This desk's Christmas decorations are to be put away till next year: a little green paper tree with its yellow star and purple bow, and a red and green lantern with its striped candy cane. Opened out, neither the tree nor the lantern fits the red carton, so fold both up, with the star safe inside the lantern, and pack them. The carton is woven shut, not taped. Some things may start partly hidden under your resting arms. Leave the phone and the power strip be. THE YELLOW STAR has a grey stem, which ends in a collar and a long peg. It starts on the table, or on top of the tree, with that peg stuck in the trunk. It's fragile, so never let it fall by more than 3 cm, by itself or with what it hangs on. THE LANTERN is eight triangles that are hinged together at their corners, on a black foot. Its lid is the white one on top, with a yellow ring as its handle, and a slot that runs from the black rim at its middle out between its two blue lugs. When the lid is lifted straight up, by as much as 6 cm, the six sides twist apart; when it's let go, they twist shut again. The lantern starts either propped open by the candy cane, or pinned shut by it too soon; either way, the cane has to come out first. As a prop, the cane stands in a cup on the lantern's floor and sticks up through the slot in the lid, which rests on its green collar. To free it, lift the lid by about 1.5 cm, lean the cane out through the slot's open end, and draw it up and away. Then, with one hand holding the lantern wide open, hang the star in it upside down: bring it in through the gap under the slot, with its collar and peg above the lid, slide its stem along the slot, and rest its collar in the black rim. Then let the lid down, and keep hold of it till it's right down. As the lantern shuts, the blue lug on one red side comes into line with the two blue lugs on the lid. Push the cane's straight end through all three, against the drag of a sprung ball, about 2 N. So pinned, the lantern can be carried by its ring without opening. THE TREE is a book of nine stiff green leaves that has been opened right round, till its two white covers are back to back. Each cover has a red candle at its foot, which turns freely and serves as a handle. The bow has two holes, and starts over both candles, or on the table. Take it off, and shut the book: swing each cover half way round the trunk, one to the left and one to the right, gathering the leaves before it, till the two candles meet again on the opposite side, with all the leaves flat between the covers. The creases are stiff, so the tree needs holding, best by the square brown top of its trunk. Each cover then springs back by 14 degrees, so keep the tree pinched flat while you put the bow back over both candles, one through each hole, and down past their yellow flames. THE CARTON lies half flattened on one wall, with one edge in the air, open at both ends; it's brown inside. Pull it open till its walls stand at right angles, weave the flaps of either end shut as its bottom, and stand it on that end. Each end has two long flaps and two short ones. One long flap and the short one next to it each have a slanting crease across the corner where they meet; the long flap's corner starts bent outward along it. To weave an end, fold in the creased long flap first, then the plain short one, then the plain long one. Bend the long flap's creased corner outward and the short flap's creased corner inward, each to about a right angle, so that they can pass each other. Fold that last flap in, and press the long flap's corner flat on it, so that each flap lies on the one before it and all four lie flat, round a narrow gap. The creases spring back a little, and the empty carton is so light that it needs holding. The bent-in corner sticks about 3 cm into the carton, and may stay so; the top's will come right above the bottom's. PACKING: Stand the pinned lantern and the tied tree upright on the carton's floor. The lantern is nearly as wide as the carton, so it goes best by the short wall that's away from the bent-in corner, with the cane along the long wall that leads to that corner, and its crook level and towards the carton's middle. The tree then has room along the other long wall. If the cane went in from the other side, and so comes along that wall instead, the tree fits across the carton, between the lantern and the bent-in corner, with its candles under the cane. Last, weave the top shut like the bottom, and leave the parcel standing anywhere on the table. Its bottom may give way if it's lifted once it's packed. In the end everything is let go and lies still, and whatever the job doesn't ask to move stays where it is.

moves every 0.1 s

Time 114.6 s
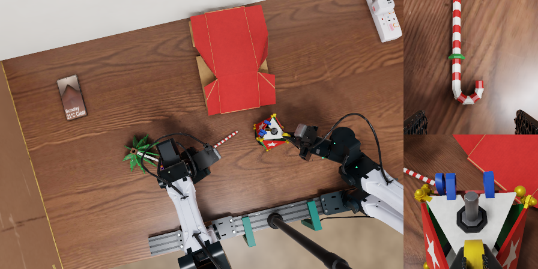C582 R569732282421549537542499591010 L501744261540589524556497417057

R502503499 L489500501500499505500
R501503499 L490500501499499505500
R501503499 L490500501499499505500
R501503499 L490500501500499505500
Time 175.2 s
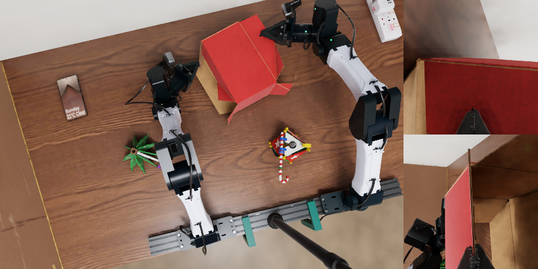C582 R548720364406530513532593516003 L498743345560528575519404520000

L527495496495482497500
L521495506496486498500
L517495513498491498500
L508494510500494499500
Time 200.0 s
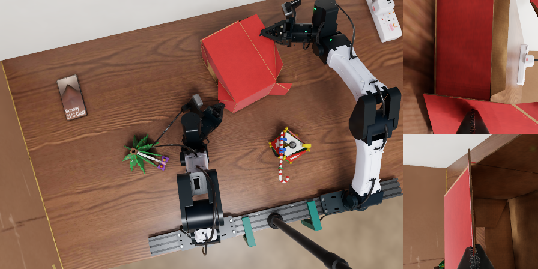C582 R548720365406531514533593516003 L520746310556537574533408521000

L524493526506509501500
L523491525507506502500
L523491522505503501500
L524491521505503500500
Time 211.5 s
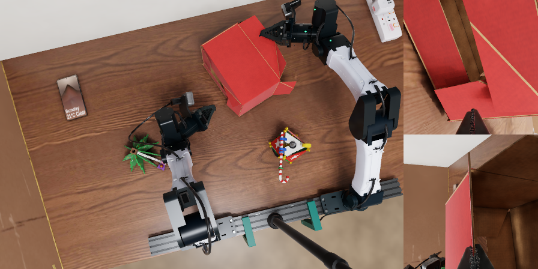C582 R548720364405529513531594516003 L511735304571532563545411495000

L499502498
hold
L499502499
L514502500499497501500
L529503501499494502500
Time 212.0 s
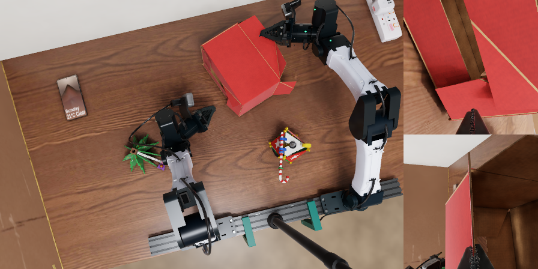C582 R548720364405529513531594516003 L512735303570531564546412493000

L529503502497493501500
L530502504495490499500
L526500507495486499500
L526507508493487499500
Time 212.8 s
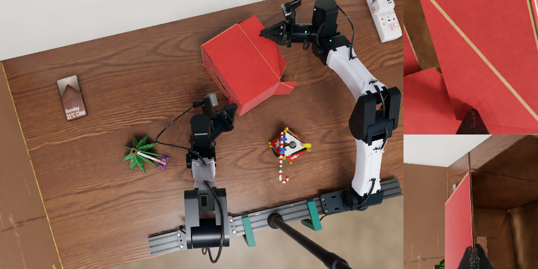C582 R548720364405529513531593517003 L529735305564532570546411498000

R487500492500500499499 L514506528498495500500
R489500494 L514505529498495500500
R488499493 L517503531498496500500
R485499491497498500499 L520500532
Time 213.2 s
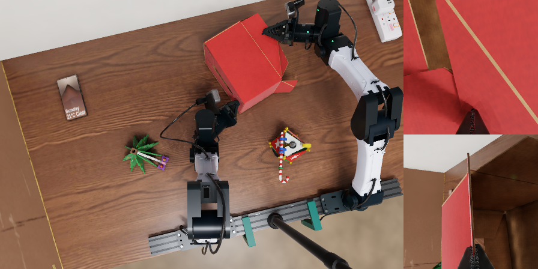C582 R551720366406530518534592520003 L532738310562535571546411504000

R482499487496497501499 L522498533
R478499484495495502499 L520497527
R475500480494494502499 L518496522
R472500478493493502499 L517495518
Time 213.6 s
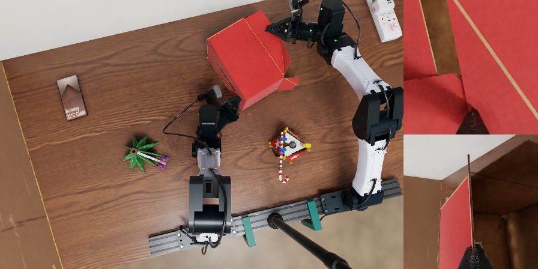C582 R553720368407531522535591521003 L533739313560536571546412506000

R472500478493492502499 L517494517503500500500
R472500478493492502499 L517494517503501500500
R472499478493492502499 L517494517503501500500
R476499481493492503499 L506494507503501500500
R480498483493492503499 L494493497502501499500
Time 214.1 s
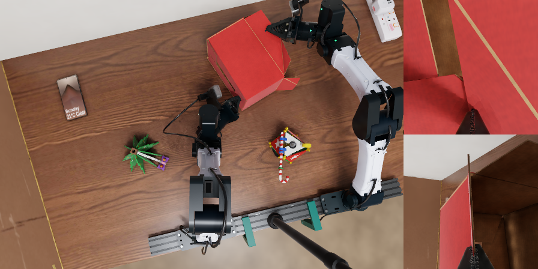C582 R553720368407531522535591521003 L533739313560536572546412507000

R483498486493493503499 L484493487
R483498486493493503499 L486494485
R486498489494494502499 L481495482
R490499493495496502499 L481498481
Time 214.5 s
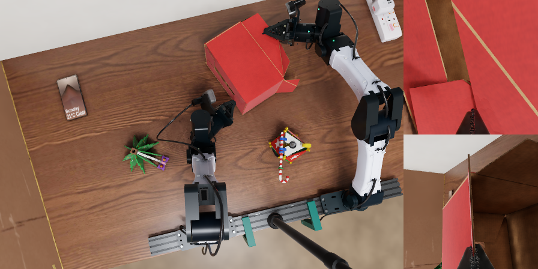C582 R551719366406530518534592519003 L528737309560535572545411505000

R491499495496496502499 L480499480
R491499496497497502499 L487498487
R492499496497497502499 L490497490
R492500496496497501499 L491497491502502500500
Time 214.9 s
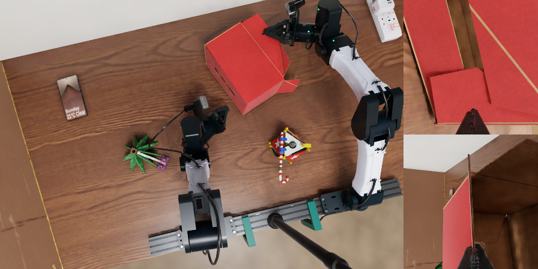C582 R550719366406530517533593518003 L522737303561534572545411505000

R492500496496497501499 L489497491
R492499497497497502499 L491498493
R492499497498497502499 L493498494
R492500497497497501499 L494498494502501501500
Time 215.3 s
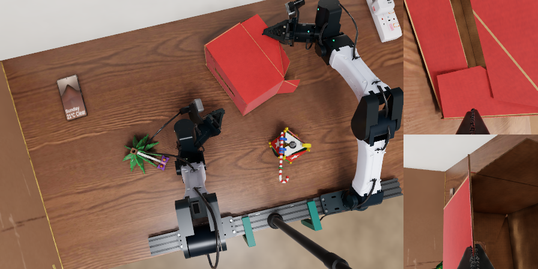C582 R550719365406531516533593518003 L518736301561533572545411503000

R492500497497498501499 L494498494
R492500498498498501499 L493499495
R492500498498498501499 L494499496
R492500497498498501499 L497500498
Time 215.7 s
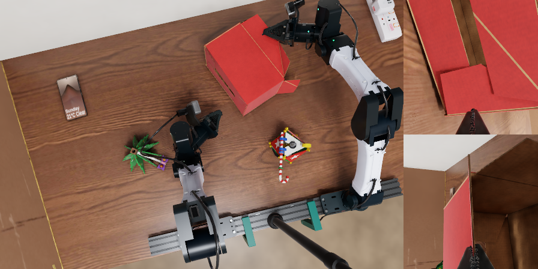C582 R550719365406531516533593517003 L516735300561533572545411502000

R492501498498498501499
R493501497498498501499
R493501497497498501499
R493501497497498501499
R492501497498498501499
R492501497498498501499
R493501497497498501499
R493501497497498501499
R492501498498498501499
R493501498498498501499
R492501497498498501499
R492501497498498501499
R493501498498498501499
R493501498497498501499
R492501497498498501499
R492501498498498501499
R493501498498498501499
R492501497498498501499
R493501498498498501499
R492501497497498501499
R492501497498498501499
R493501498498498501499
R493501498498498501499
R493501498498498501499
R496502498502499498499 L501492488
R499503498506500494499 L503484475
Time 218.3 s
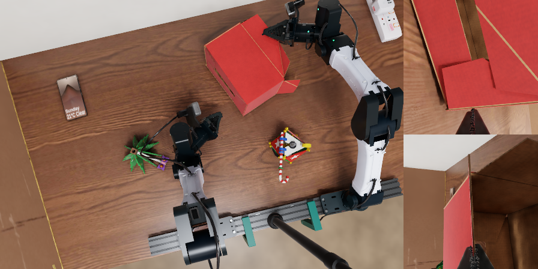C582 R550719365406531516533592518003 L517735297561534571545411504000

R502503498510501491499 L504473468
R497498498514501488499 L504468468505500501500
R492495498516500487499 L505470467504501501500
R488492498516500487499 L505475468503502501500
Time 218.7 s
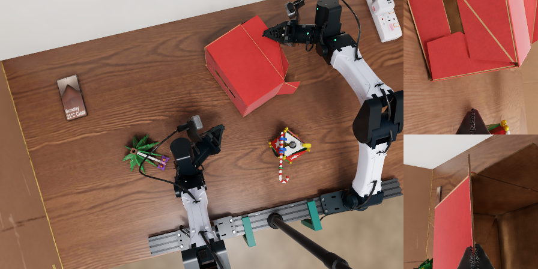C582 R550718363409538519542587527003 L518727285560535572545411505000

R485490499518499484499 L504478477507507506514
R483487499520499481499 L503480486511512512507
R485487500522500479499 L503480492514516516500
R489488502523500479499 L501470499520519519500
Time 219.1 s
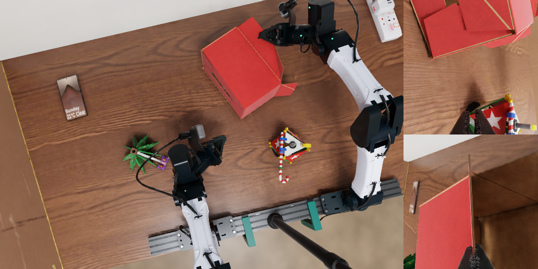C582 R546716361416549522553576537003 L519726277563540567551414504005

R493488504523501478499 L500466500523520520505
R495488505523501478499 L501470497523521521505
R495488505523502477499 L500480495520520521506
R495489504523502477499 L497487497518520522500
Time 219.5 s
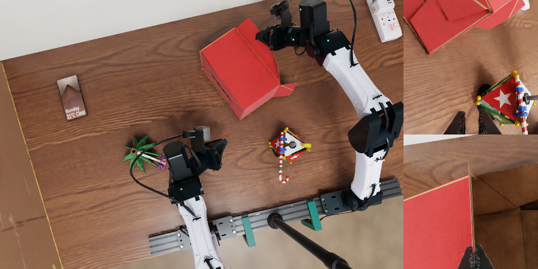C582 R543714359428562531568554550003 L519722273567546558565426483011

R495490504522502477499 L497486497518520522505
R497491504522502477499 L497486498519520522500
R499499501519502475499 L498486498519520521505
R502508499517502474499 L498486497519520521500
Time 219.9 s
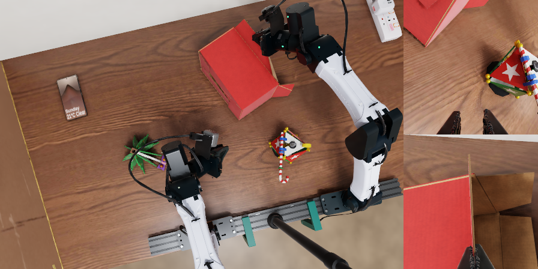C582 R540713357441569543576529557003 L519721269569553549572441463017

R503508499517502474499 L499485496519521521505
R503508499517503474499 L500485495519521522500
R505507500516503475499 L501484495519522522505
R507505500514503476499 L502483494519522521500
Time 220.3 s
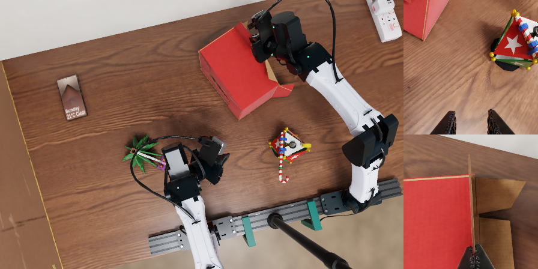C582 R538713355455571554580506560003 L519720265568560543572457446022

R516492504509503484499 L503482496519520519505
R524479507506502492499 L503484497517518517500
R529465510505501497499 L503485497515516516500
R525467511505501498499 L502487500511512511500
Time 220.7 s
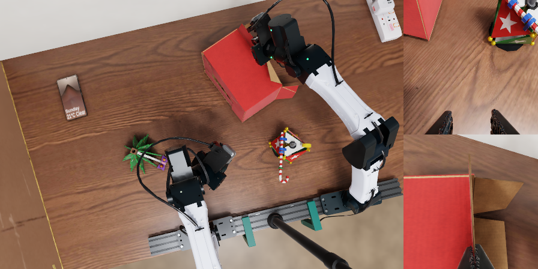C582 R540712354462573556580497559003 L520717261564566538567475430026

R523455509507499499499 L501490498510511511500
R519444505509497500499 L501492495509512512500
R516439503510496501499 L501492495509512511500
R515442493510489501499 L501491494510513511507
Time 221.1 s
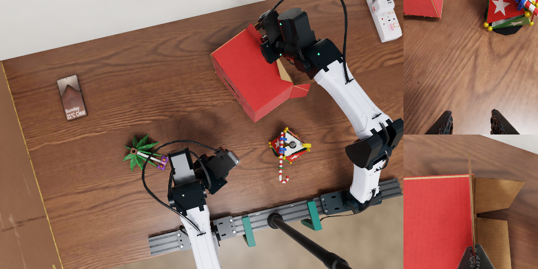C582 R547708353465577553579494561003 L520718258561572535561486422027

R515448483509482500499 L501489493511514512507
R508451471509477500498 L502488497510512509500
R501457464509474499498 L501488503509508506500
R496466473508479500498 L501489506506505503500
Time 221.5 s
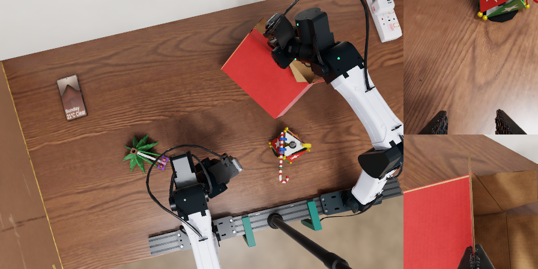C582 R549698345456576548566491575003 L520717255558575533554495416032

R489470473512480498499 L502490506505503502500
R483471470516480497498 L502489506504502501500
R481472465520480495498 L503489505504502500500
R480472463522481494498 L503489506504502500500
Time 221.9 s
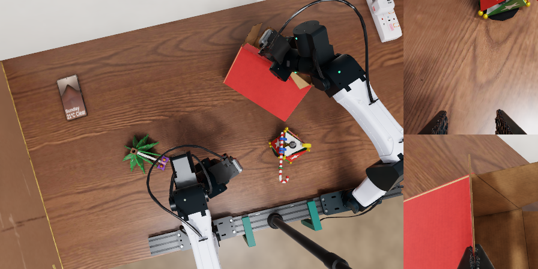C582 R544696334450574545549481585003 L519718255558575533554496416032

R483474466524483493498 L503489505504502500500
R485476470525485493498 L503489505504502500500
R484480473525486494499 L503489506503502500500
R482483475525486494498 L503489505503502500500
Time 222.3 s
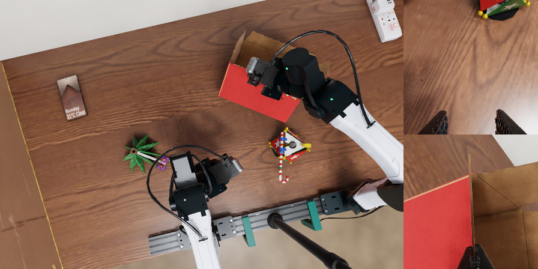C582 R536695321445567549530462587003 L519718255558575533553496415032

R481486477525486494498 L503489506503502500500
R481488478525487495498 L503489506504502500500
R482489478526487496498 L503489506504502500500
R483490478526487497498 L503490505503502500500
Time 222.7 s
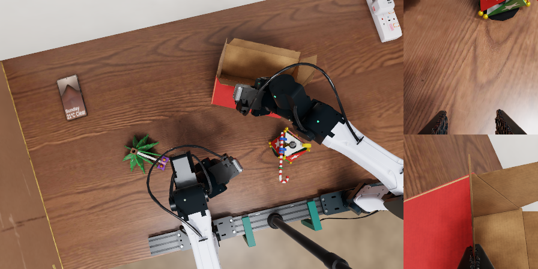C582 R528699311438559552514443581003 L519717255558575533553496415032

R490492477525486498498 L503490505503502500500
R497494476525485499498 L503490505503501500500
R507496479525485500498 L503489506503501500500
R511497481525485501499 L503490505503501500500
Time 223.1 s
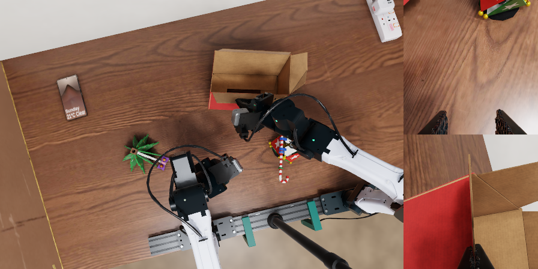C582 R526703302431550552502429570003 L519717255557575533553496415032

R515499487523487501498 L503490505503501500500
R515500492521489500498 L503489505503501500500
R513498496518491500498 L503489505503501500500
R509492500514493501498 L503490505503501500500
